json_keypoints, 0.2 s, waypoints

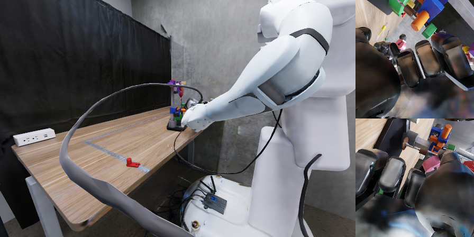R 416 -50 132, 9 99 -7, -91 11 41, 30, tips -23 -141 244, -22 -183 245, -5 -143 145, 21 -137 143, 37 -147 131. L 368 50 106, 54 -55 -64, 35 -54 76, 37, tips -45 143 232, -44 191 230, -20 155 132, 0 156 130, 15 166 116. Camera 20 779 294, 52 -82 -26, -84 -54 0
{"right": {"points": [404.3, -169.1, 140.4, 438.1, -52.8, 121.9, 392.9, -47.1, 142.2], "thumb": [-23.1, -141.4, 244.1], "index": [-22.2, -183.2, 245.0], "middle": [-5.1, -142.6, 144.7], "ring": [20.6, -137.5, 143.3], "little": [36.7, -147.4, 131.1]}, "left": {"points": [302.9, 116.2, 182.4, 377.7, 34.8, 127.5, 357.4, 65.7, 83.8], "thumb": [-44.8, 142.7, 231.7], "index": [-44.1, 190.7, 229.7], "middle": [-19.8, 154.7, 132.4], "ring": [0.2, 155.8, 130.3], "little": [14.7, 165.9, 115.8]}}

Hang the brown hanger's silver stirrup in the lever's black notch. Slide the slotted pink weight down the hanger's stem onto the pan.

{"right": {"points": [403.7, -168.0, 139.6, 426.6, -52.3, 115.4, 408.3, -48.9, 122.7], "middle": [-5.0, -142.4, 144.9], "ring": [20.5, -137.6, 143.2], "little": [36.6, -147.5, 131.0]}, "left": {"points": [310.2, 131.5, 161.6, 384.9, 53.8, 101.2, 365.2, 90.8, 58.6], "thumb": [-44.8, 143.0, 231.7], "index": [-44.1, 190.6, 229.7], "ring": [0.2, 155.7, 130.3]}}
